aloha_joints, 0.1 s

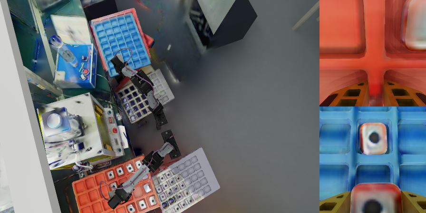R joints -69 110 69 -17 13 18, 133 -574 54, -2 -56 -83, -100 2 1, 50. L joints 24 122 109 -71 3 24, 403 298 108, 11 0 -99, -2 -100 0, 13. Camera 122 210 1615, -9 -23 -97, -93 37 0
[0.413, 2.134, 1.901, -1.236, 0.047, 0.425, 0.14, -1.203, 1.925, 1.213, -0.295, 0.219, 0.321, 0.53]

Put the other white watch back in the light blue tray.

[0.412, 2.137, 1.905, -1.219, 0.043, 0.422, 0.01, -1.208, 1.924, 1.232, -0.285, 0.215, 0.337, 0.48]
